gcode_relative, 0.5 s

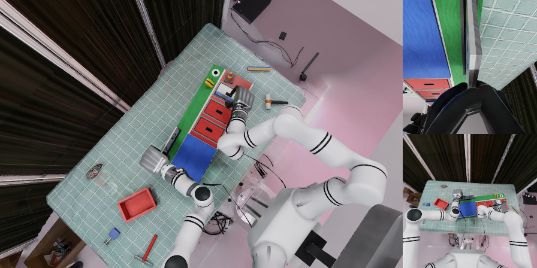R 460 -282 130, 70 13 -70, 18 -98 0, 36, tips -23 90 124, -43 118 151, -31 77 82, -45 76 74, -65 69 67. L 527 77 170, 15 -59 -80, 98 20 3, 8, tips 15 99 109, 45 106 139, 39 79 96, 49 70 65, 58 73 48. Camera 351 26 1123, 10 -11 -99, -77 -63 -1

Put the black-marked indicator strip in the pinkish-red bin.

T1 G91 G1 X-3.2 Y-2.6 Z-9.2 A0.0 B0.1 C-0.5 S26.5
T1 M100 (index) 0.3 -4.2 -1.2
T2 G91 G1 X-1.5 Y6.3 Z14.8 A0.0 B-0.1 C0.1 S41.0
T2 M100 (thumb) 4.1 -4.0 9.4
T2 M100 (index) 1.0 13.8 5.1
